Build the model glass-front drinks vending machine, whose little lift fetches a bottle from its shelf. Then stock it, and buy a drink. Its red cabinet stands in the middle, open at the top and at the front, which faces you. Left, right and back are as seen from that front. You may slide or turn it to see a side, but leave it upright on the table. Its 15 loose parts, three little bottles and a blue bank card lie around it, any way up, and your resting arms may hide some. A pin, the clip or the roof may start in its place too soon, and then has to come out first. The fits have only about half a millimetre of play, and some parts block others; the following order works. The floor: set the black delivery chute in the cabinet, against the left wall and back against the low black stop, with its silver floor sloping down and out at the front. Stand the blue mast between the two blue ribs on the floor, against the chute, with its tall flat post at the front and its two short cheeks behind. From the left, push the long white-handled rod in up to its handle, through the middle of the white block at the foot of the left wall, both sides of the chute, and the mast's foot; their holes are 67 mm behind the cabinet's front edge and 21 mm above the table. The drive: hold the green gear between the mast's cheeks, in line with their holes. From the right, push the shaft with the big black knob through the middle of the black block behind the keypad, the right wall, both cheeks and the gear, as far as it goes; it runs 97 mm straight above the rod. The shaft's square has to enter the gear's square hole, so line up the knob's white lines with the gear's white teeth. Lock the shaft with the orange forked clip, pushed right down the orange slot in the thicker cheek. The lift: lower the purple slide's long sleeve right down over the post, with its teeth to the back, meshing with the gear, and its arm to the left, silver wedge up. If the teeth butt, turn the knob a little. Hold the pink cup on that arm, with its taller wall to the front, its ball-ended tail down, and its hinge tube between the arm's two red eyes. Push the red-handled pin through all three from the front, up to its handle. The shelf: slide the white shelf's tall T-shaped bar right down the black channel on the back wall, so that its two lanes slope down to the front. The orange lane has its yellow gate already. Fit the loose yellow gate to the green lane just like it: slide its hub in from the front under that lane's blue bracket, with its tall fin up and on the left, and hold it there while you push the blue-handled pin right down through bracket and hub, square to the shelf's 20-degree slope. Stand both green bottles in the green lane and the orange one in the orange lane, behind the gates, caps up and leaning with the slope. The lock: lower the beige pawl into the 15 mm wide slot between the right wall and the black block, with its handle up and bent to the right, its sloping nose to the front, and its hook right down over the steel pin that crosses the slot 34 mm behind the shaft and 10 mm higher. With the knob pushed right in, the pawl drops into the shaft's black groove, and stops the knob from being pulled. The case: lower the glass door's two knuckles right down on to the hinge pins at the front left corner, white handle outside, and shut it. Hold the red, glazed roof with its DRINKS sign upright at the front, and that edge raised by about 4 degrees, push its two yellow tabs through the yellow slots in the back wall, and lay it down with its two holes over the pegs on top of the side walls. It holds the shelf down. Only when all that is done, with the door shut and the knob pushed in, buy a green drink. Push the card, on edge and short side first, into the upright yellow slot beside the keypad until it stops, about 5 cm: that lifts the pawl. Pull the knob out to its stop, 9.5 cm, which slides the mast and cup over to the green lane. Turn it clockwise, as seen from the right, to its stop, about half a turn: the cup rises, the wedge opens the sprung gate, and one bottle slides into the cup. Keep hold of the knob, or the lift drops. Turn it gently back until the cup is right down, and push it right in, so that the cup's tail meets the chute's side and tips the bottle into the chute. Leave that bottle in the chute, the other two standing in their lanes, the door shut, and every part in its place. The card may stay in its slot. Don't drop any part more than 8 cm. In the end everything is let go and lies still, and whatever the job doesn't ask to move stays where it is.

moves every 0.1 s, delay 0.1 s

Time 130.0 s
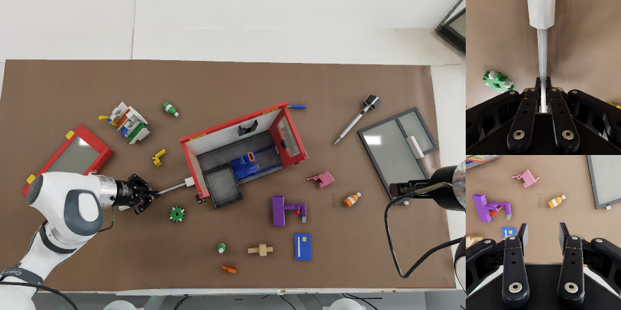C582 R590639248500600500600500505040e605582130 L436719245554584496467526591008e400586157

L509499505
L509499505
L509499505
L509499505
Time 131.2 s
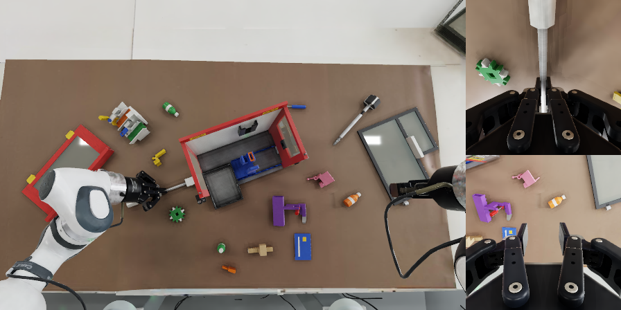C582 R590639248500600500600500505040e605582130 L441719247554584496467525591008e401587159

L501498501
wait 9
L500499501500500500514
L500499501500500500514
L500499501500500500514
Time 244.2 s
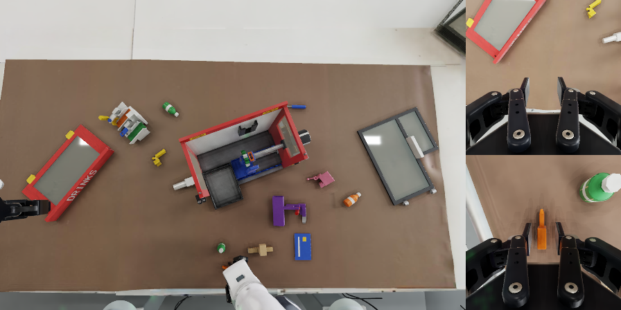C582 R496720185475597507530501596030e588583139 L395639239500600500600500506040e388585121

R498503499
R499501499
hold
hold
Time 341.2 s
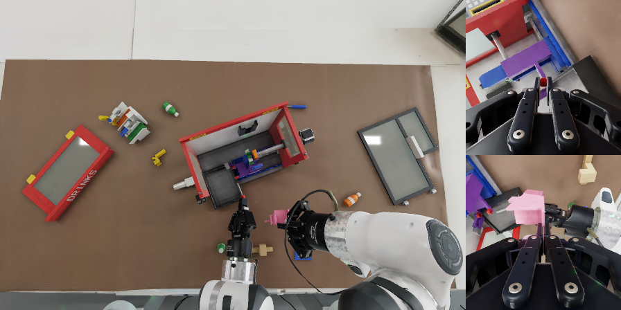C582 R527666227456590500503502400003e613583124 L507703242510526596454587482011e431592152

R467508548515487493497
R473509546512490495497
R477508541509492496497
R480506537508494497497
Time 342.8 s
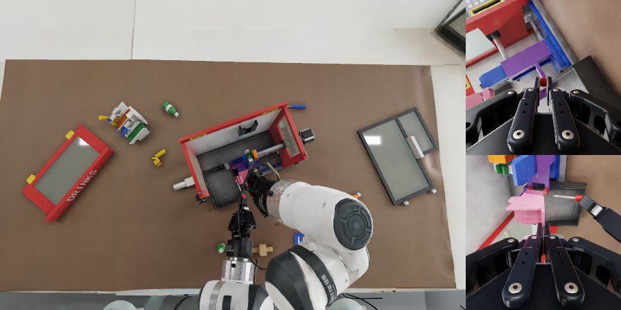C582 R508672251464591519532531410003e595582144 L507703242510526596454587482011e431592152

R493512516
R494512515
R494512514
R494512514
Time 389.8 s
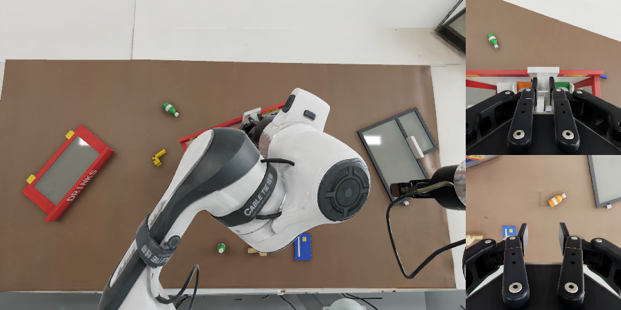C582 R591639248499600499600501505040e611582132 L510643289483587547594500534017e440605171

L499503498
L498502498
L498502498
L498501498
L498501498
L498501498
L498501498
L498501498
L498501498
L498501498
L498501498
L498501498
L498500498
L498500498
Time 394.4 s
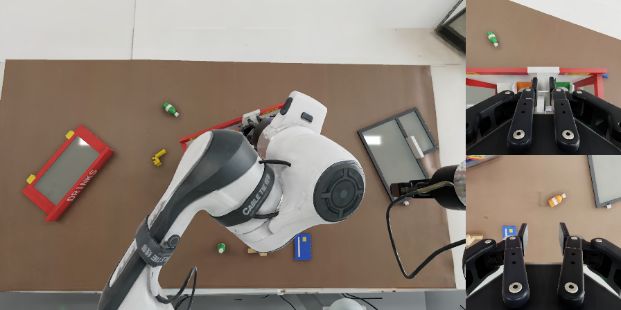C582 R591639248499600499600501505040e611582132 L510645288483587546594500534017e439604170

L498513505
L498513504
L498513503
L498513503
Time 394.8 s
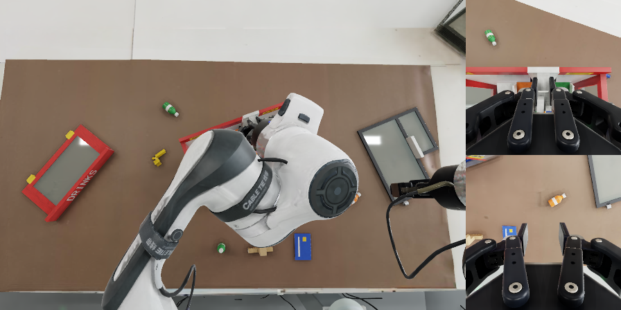C582 R591639248499600499600501505040e611582132 L510649288483587546594500534017e439604170

L498513503
L497513503
L497513503
L497513503
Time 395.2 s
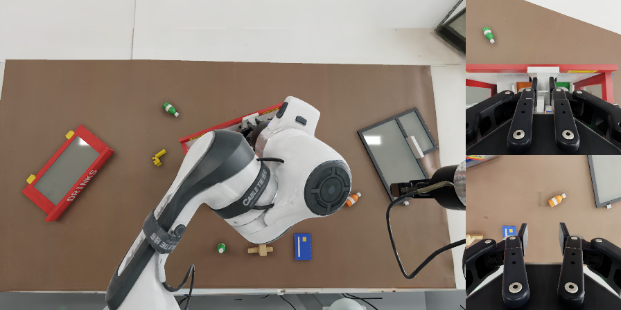C582 R591639248499600499600501505040e611582132 L510653288484587546594500534017e439604170

L497512503
L497512503
L497512503
L497514503
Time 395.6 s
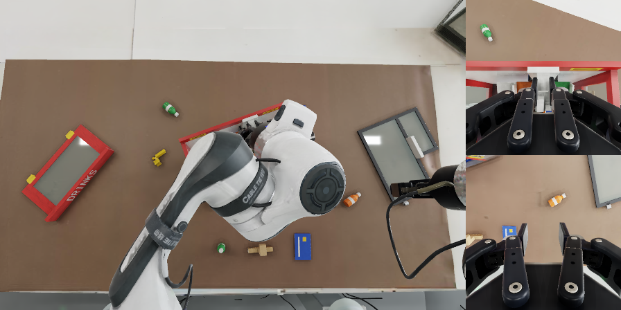C582 R591639248499600499600501505040e611582132 L510656288484587546594499534017e439603169

L497517504
L497521504
L498522504
L498519504
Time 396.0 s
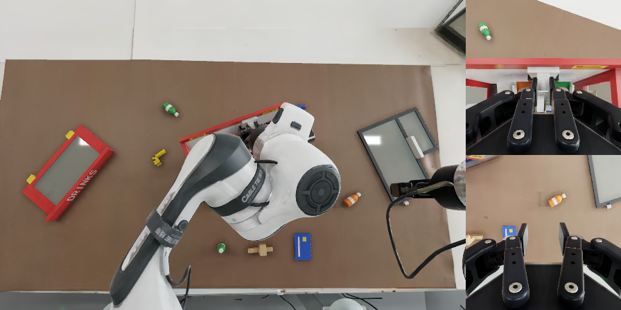C582 R591639248499600499600501505040e611582132 L510660288484587546594499534017e438603169

L498517504
L497519504
L497523504
L497526504
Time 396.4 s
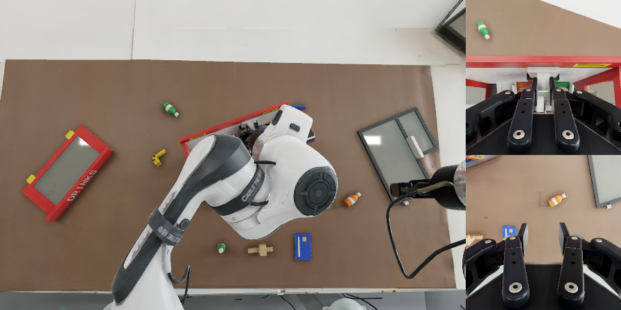C582 R591639248499600499600501505040e611582132 L510661288485587547594498534017e438603169

L497530504
L497533504
L497534504
L497537504
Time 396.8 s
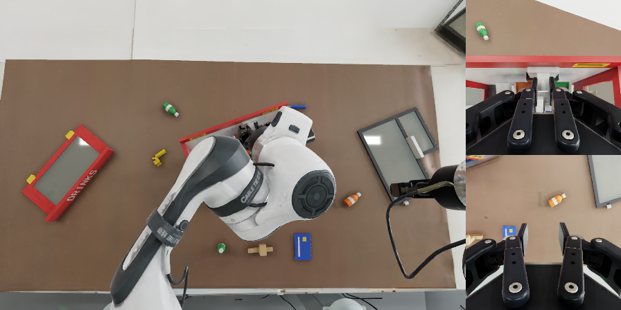C582 R591639248499600499600501505040e611582132 L510661288485586548594497534017e438602168

L497540504
L496542504
L500500500500500500490
hold
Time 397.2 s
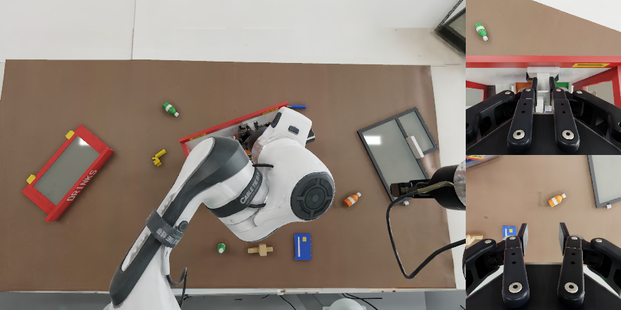C582 R591639248499600499600501505040e611582132 L510661288486586549594497534017e437602168

hold
hold
L500500500500500500524
L500500500500500500524
L500501500500500500524
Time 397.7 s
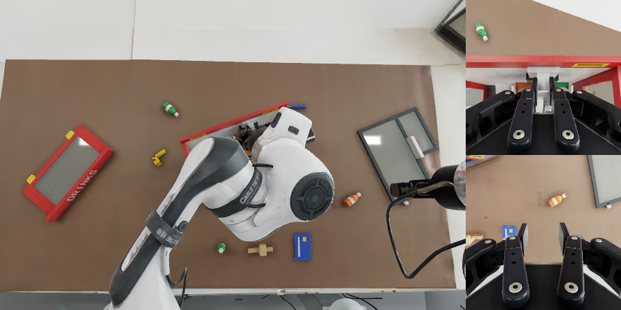C582 R591639248499600499600501505040e611582132 L510661288486586549594497534021e437602168

L500501500500500500515
hold
hold
hold
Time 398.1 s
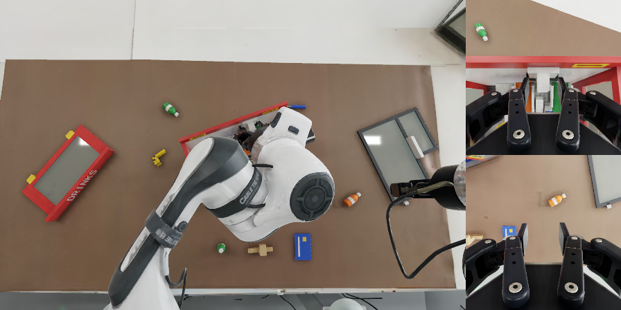C582 R591639248499600499600501505040e611582132 L510660288486586549594497534041e437602168

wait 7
L502493497
L502486493
L503479490
L502475487
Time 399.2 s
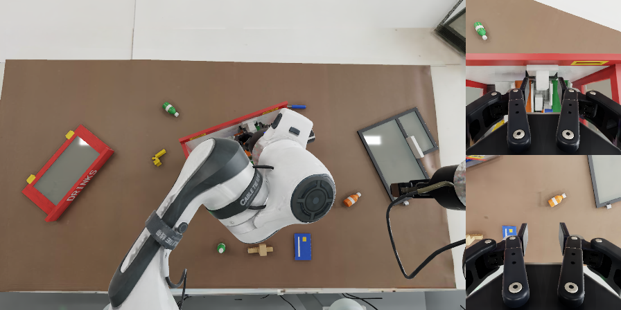C582 R591639248499600499600501505040e611582132 L511660287487586549594496533041e437601167

L501473485
L501473485
L500480490
L500487495
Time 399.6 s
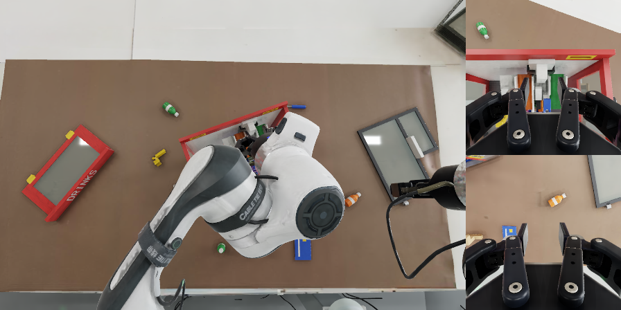C582 R591639248499600499600501505040e611582132 L512652283488586549594495532041e435599165

L499493499
L499496500
L499497501
L499497501
L499497501
L499497501
L499497501
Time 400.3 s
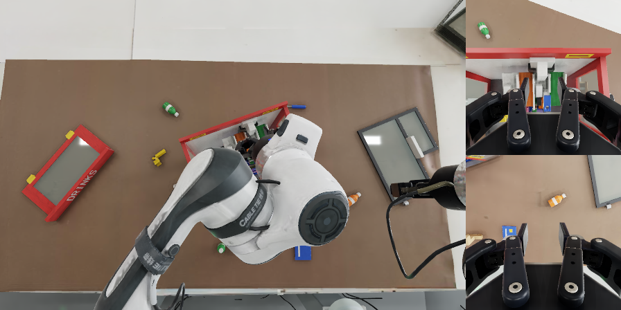C582 R591639248500600499600501505040e611582132 L512651282488586549594495533041e435599165

L500497501
L502497502
L503499502
L503501503
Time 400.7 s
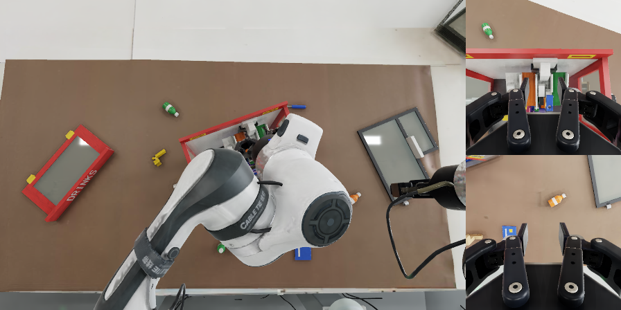C582 R591639248500600499600501505040e611582132 L511650282486586548594496533041e435599165

L502502503
L502502503
L502502503
L502502503
L502502503
L503502503
L502502503
L502501503
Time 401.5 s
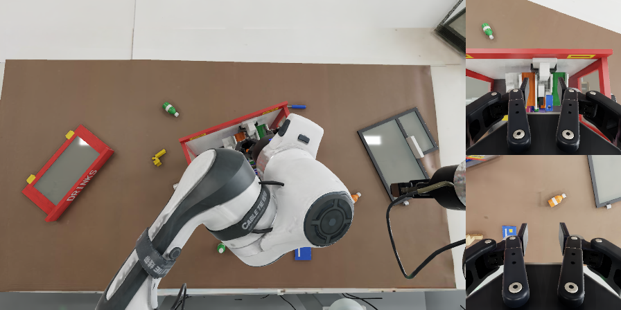C582 R591639248500600499600501505040e611582132 L511650282486586548594497533041e435599165

L501500502
hold
hold
hold
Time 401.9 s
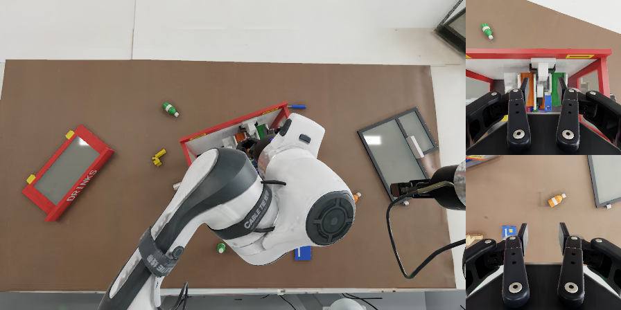C582 R591639248500600499600501505040e611582132 L512650282486586549594497533041e436599165

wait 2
R487502502501495498500 L487499496498501500500
R474504503502491496500 L474498492497502500500
R455505506503484494500 L455496484494503499500
R443507509504480492500 L439494476492505499500
R433506513504475490500 L423492466489508498500
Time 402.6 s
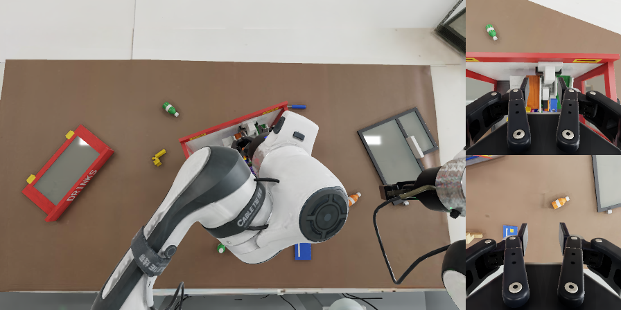C582 R580639248504600502599496516040e609582133 L505650282484587547594499535041e431596163

R428504516504472489500 L415492459487509497500
R424499518504470488495 L412494453486510495500
R423494521504470488495 L413498449485510494500
R422491523504470488493 L415500448485511494500
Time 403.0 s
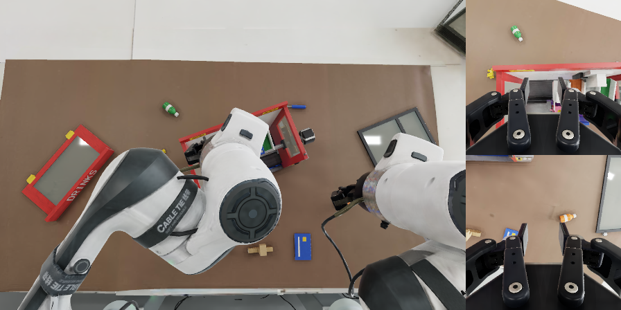C582 R560639249513599509591485539037e604582137 L483645278485590540595502531041e418589157

R421490524504470488500 L418502447485511494500
R421490524503470488500 L420502448486511494500
R420490524503470488500 L422502449486510493500
R420492523502470488500 L424501449486510493500
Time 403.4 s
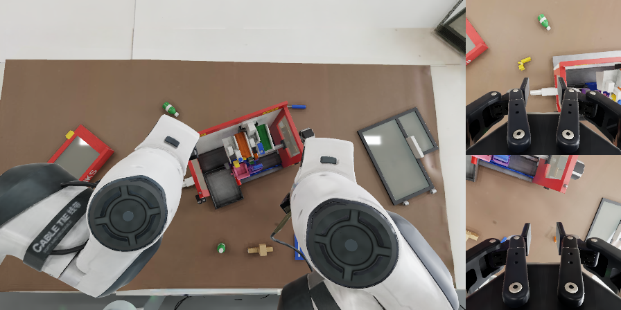C582 R536636253520596520573471562033e594583145 L457643268487595530597505526041e401584147

R420494522502470487500 L425500450486510492500
R420497521502471486500 L426500451487511492500
R419500520502471486500 L428500452487511492500e456505457
R418506520502471486495 L429500452488511492500e461507458
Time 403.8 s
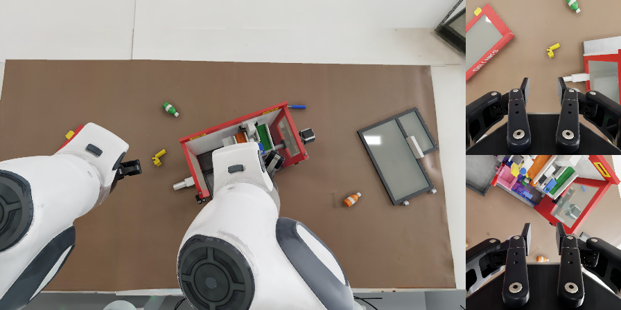C582 R511634257523592533547460579033e581587153 L431640259490598518598506520041e387584138

R418510520502471486495 L430500453488511492500
R420517520502472487494 L436500456489510492500
R421523520501473487500 L442501459490510491500
R423531520502473488500 L454502464492509492500
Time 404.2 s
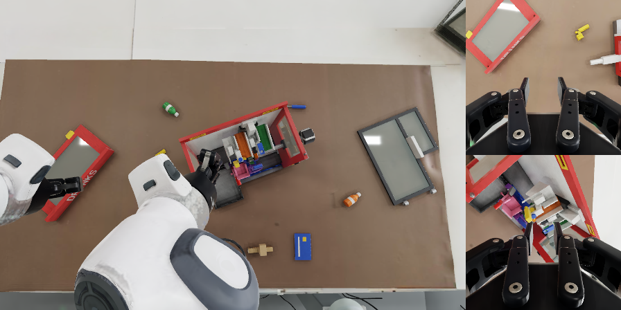C582 R487637260524587544517452586027e566595161 L407638249492600506599507514041e379585130

R424537521502474488500 L462503468493509492500
R427546521502475489500 L480504476496508493500
R430552520502476490500 L494504483498507494500
R435559519502478491500 L504505488499506495500
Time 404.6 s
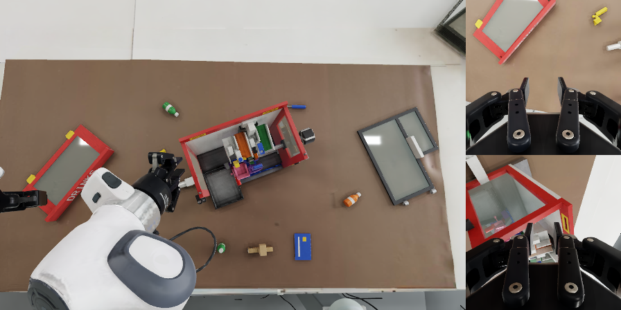C582 R465648263521582553489448585027e553607166 L393637242496600500599504511041e375587127

R440563518502479492500 L508505490500505496500
R449568516502482493500 L508505490500505496500
R455572514501483493500 L508505490500505496500
R463575512501486494500 L508505490500505496500
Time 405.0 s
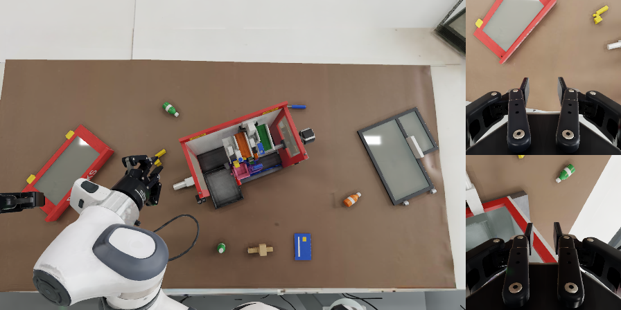C582 R448667266517579559469447579027e542620169 L392637242496600499599504511041e374587126

R468577511501488495500 L508505490500505496500
R473574511501489495500 L508505490500505496500
R476570510501490496500 L507505491500505496500
R480559510501492496500 L506504492500503496500
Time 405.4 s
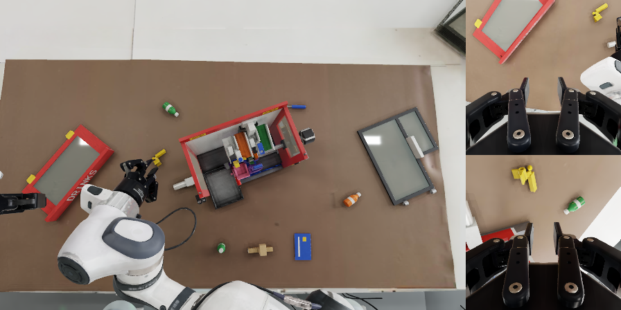C582 R439689267513578561458448575027e537631172 L393638241496600499600504508041e374587126

R482551510501493497500 L504502495501502496500
R487532509501495497500 L503501497501501497500
R491517508501496498500 L502501499
R494506508501497499500 L502501499
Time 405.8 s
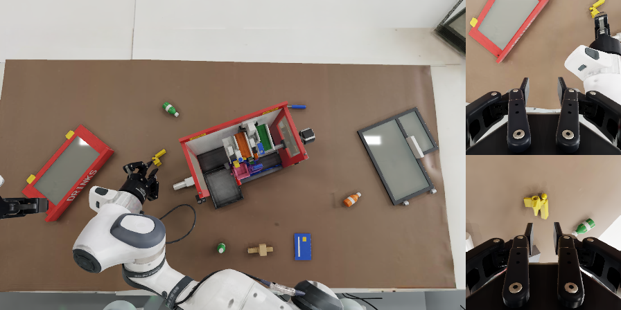C582 R435704268512577562454449573027e534641173 L394638240498600499600502507041e373587125

R497501507501497499500 L502501500
R498501506500497498500 L502501500
R499503506500497498500 L502501500
R500504505500497498500 L502501500
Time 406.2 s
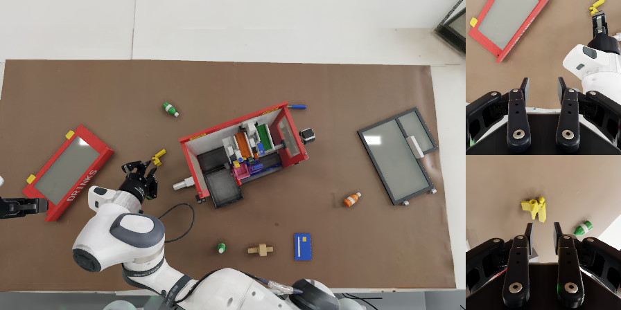C582 R434704269511577563453448572027e533643173 L394638240498600499600502506041e373587125

R500505505 L502501500
R500506505
R500506505
R500506505
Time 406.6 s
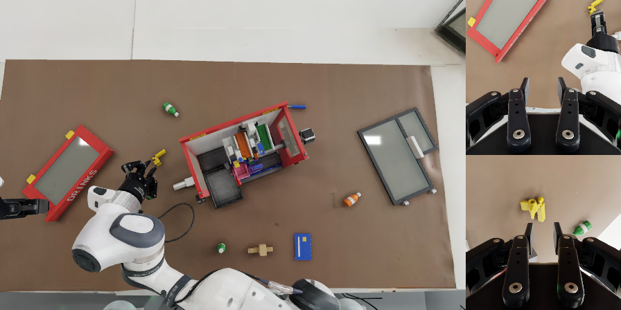C582 R434703269511577563453448572027e533643173 L394639239499600499600501506041e373587124

R500506505
R500506505
R500505504
R499504504
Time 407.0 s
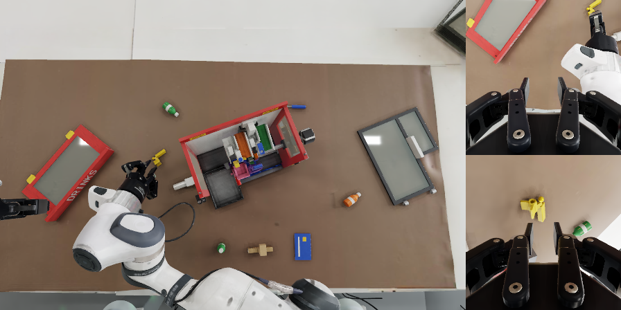C582 R434704269512577563451449571027e533643173 L394639240500600499600500506041e373588124

R499502503
R499501502
hold
hold
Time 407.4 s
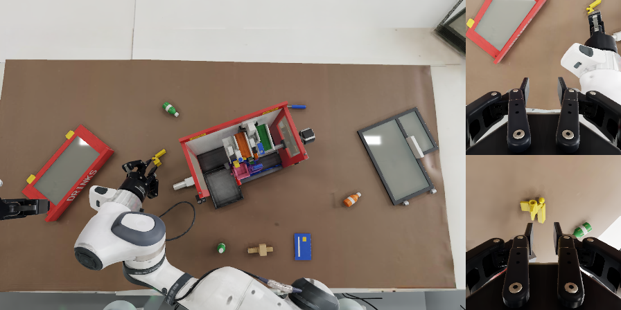C582 R434705269511577563451449571027e533644173 L394639240500600499600500506041e373588124

hold
R500502500
R501505498
R502506497
R503508496
R505509495
R506508495
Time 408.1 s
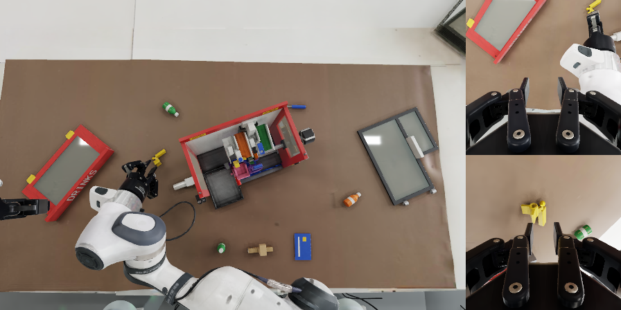C582 R434706269511577563450449570027e533644173 L394639240500600499600500506041e373588124

R507508496
R508508496
R507505497
R508505498
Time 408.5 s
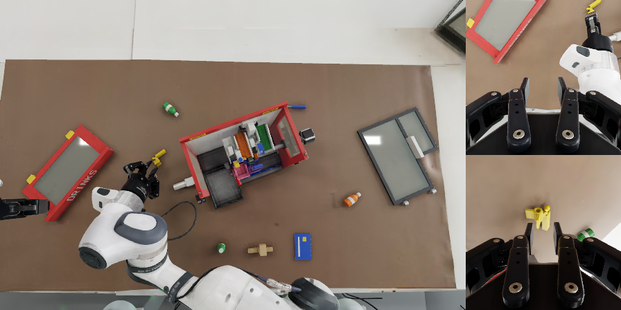C582 R434709269510577563449450570027e533644173 L394639240500600499600500506041e373588124

R508506500
R507505500
R507506501
R507507502
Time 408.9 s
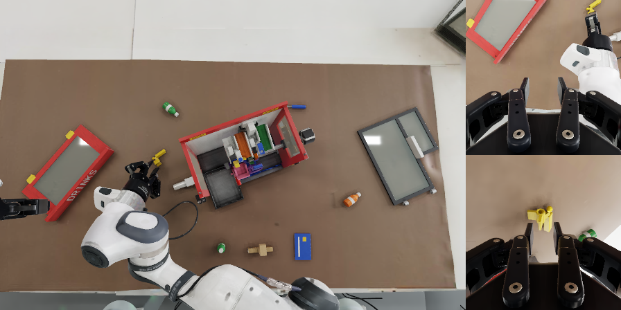C582 R434710269511577563449450570027e533644174 L394639240500600499600500506041e373588124

R506507502
R506508503
R505509504
R505509504
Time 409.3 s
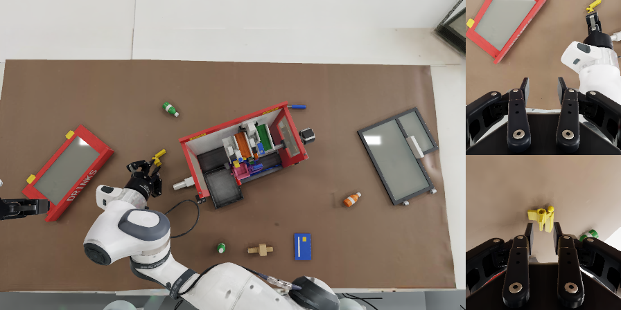C582 R435712270511577563449450570027e533644174 L394639240500600499600500506041e373588124

R504509505
R503508505
R503507505
R502504504
